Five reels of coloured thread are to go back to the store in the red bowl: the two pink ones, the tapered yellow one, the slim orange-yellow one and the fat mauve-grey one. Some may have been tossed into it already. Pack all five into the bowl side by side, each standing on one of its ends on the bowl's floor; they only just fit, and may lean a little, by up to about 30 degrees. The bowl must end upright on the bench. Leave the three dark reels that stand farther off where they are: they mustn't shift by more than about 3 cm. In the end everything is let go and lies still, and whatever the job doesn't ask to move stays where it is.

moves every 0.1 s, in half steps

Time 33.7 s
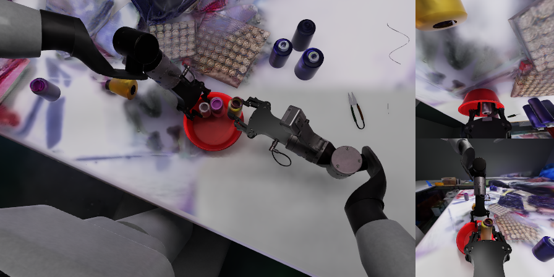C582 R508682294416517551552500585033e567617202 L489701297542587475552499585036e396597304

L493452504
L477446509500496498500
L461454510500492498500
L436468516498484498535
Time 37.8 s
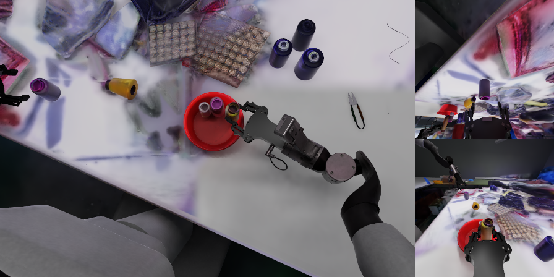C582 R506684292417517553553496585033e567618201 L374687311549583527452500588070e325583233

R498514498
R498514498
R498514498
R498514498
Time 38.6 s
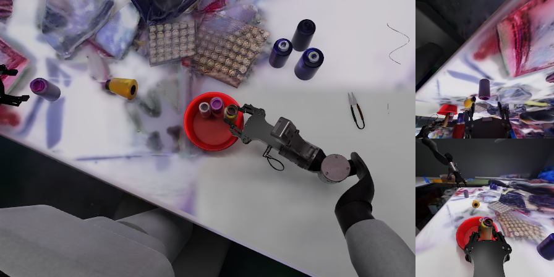C582 R505689292417517553553496585033e565621203 L374687311549583527452500588070e325583233

R497514497
R497514497
R497514497
R497512497
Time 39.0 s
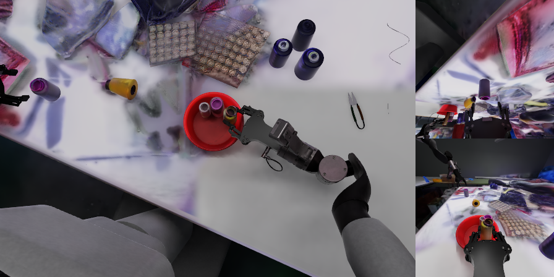C582 R505692292417517553553496585033e564623204 L374687311549583527452500588070e325583233

R498514498
R498514498
R496512499
R498514498
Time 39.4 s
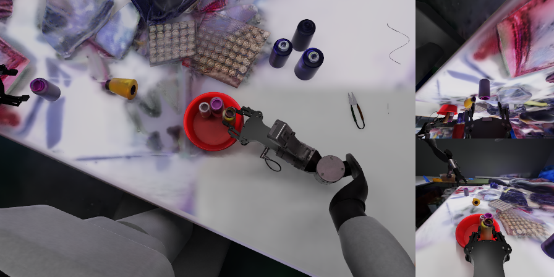C582 R504694292417517553553496585033e563624205 L374687311549583527452500588070e325583233

R498514498
R500510498
R500508498
R500510498
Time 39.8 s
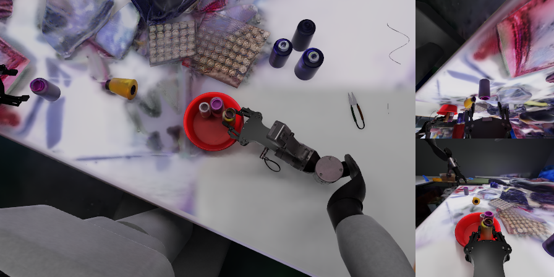C582 R504696292417517553553496585033e562625206 L374687311549583527452500588070e325583233

R500510498
R500510498
R500500500
R500500500500500500490
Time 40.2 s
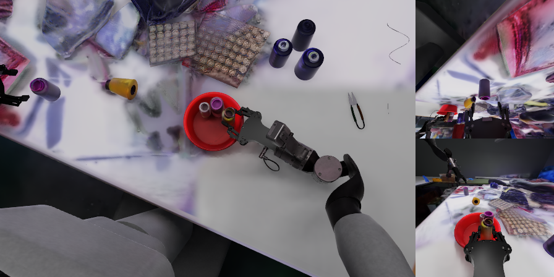C582 R504696292417516553553495585033e561626206 L374687311549583527452500588070e325583233

hold
hold
hold
hold
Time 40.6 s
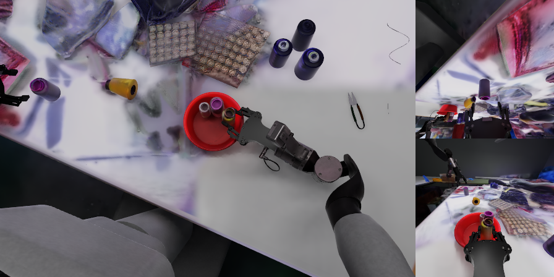C582 R504696292417516553553495585033e561626206 L374687311549583527452500588070e325584233

R500500500500500500515 L511516502
R500500500500500500515 L522530506
R500500500500500500512 L526534505498500500500
L522532508
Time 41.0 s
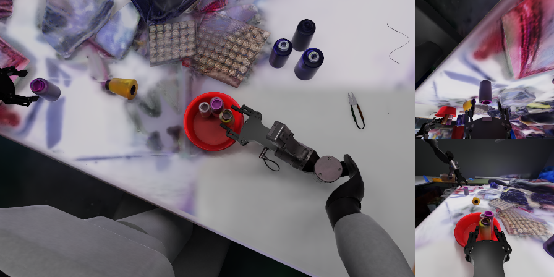C582 R504696292417516553553495585047e562626206 L378692312549583527452500588070e325585238

R516484490 L518530508e505500544
R532466479 L516528509e507500541
R551460469 L511526504
R555464460 L509520502
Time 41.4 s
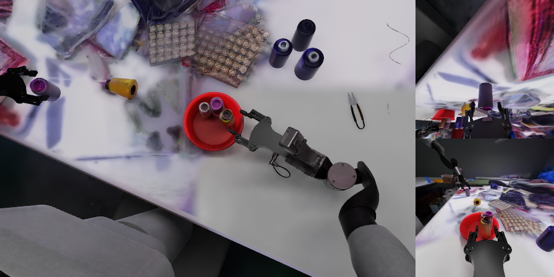C582 R511691287416516552553496585047e565621201 L381697314549583527452500588070e326585245

R565476443 L504512501500500500460
R573484431 L502506500500500500460
R572494425 L498502500500498502472
R567500430e506490450 L498502498500498502483
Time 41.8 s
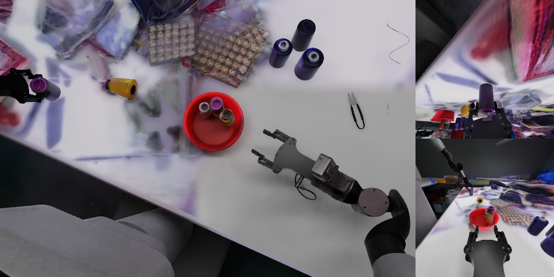C582 R524688273416516552552495585047e568616192 L382698314549583527452500588047e326586246

R550502448e500498461 L500502498500500500483
R536502466 L498500498500500500483
R517502484 L503478497
R507502496 L507456496
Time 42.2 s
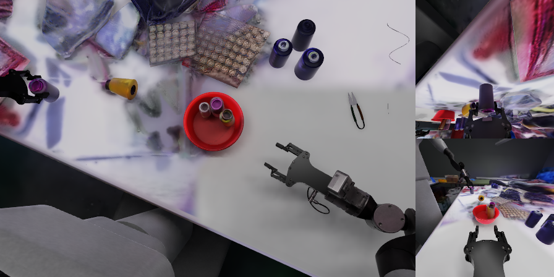C582 R530688267417516553553495585047e569616187 L382696313548584526452500588047e326585245

L536450498500500498490
L558456494
L593464486500504498490
L613470482498504498490e506502536
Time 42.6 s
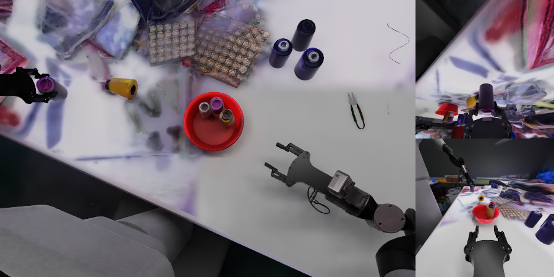C582 R530688267417516553553495585047e569616187 L395688311548584525452502587047e326585244

L630474476497506497490e510506555
L632480468495506497490
L634482465495506497490
L634478469498508498490
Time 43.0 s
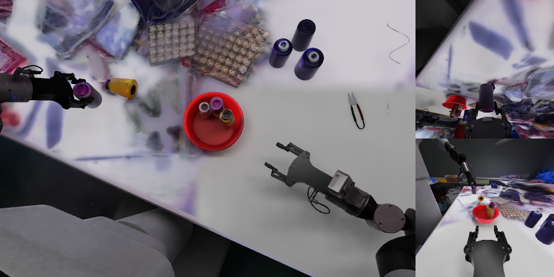C582 R530688267417516553553495585047e569616187 L421685305549585521453506588047e330589257

L634478469500506498490
L636476467501506496490
Re498506490 L633478461499506496490
Re496506491 L632478459502506498490
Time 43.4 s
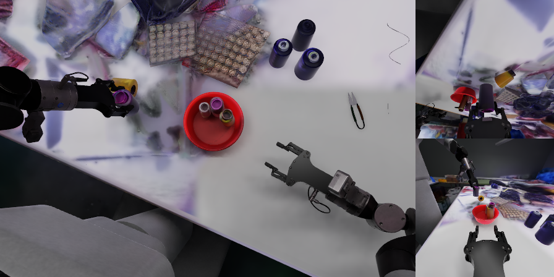C582 R530688267417516553553495585047e568616187 L447681299550584520454507588047e341596276

L632478457503506497490
L631480451e603564578
L629482452504502499490e619570569
L630486448504500499490
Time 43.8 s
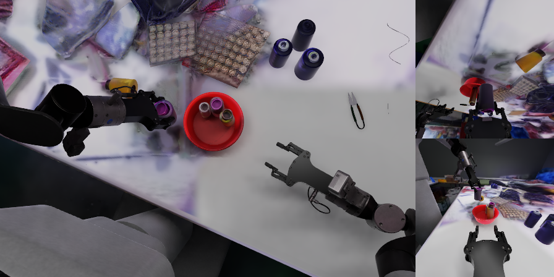C582 R530688267417516553553495585047e568616186 L472678290550584522454504589047e363607292

L631488443505500497490
L627492444506498499490
L606504453504498499490
L590510462504500499490
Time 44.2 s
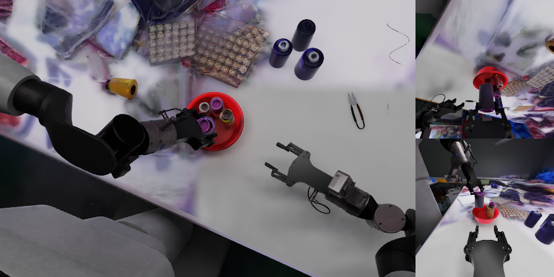C582 R530688267417516553553495585047e568616186 L495678281549583526453501588047e389617298

L557518478
L534522487
L512520499
L504514501e510490506
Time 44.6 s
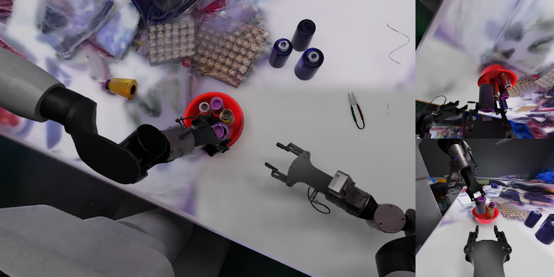C582 R530688267417516553553495585047e568616186 L501683278549583526453500588047e398620297

L500506502e508486507
hold
hold
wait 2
L500504500502498498490
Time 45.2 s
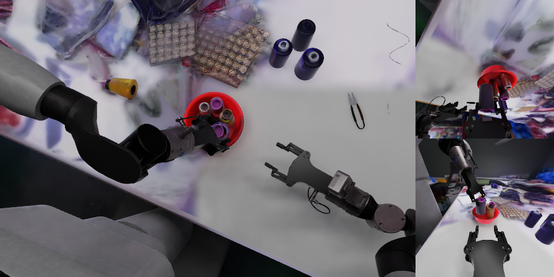C582 R530688267417516553553495585047e568616186 L501683279549583527453500588047e398618298

L498510500
L494512499500500498490
L497512503
L495514503
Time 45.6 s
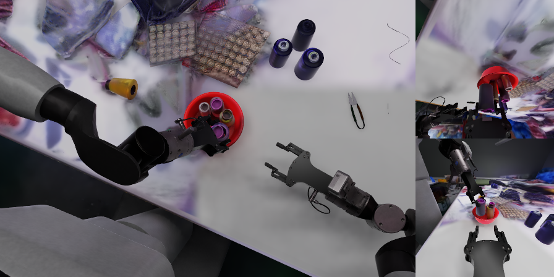C582 R530688267417516553553495585047e568616186 L501685279551582527453501588047e397619297

L497512503e501492504
L497514505e501490504
L499512506
L499510504
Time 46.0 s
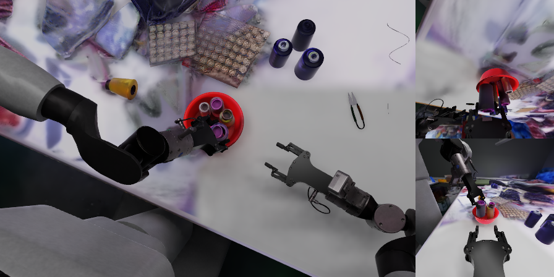C582 R530688267417516553553495585047e568616186 L500687279551582527452501588047e397618298

L499512504
L499514504
L498512502
L498512502
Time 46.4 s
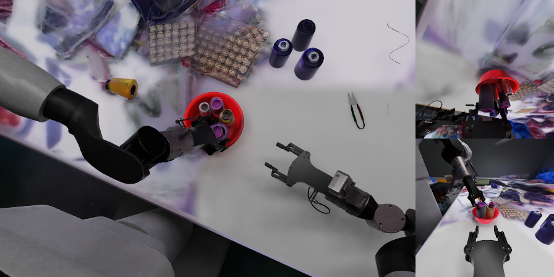C582 R530688267417516553553495585047e568616186 L500690280551582527452501588047e397619297

L498516502
L498514502
L498512502
L499514504
